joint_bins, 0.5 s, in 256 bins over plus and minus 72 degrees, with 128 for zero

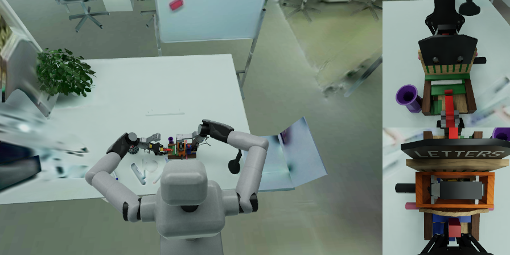R joints 82 29 -107 -80 41 38 44, 443 -41 49, 0 27 -96, 100 -2 -1, 10. L joints -63 46 95 -64 -42 -11 -57, 448 150 26, -2 -72 -70, -100 3 0, 30. Camera -170 4 1345, 51 -3 -86, -6 -100 0

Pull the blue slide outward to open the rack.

128 130 127 127 127 127 129 0 128 128 128 128 128 128 128 0
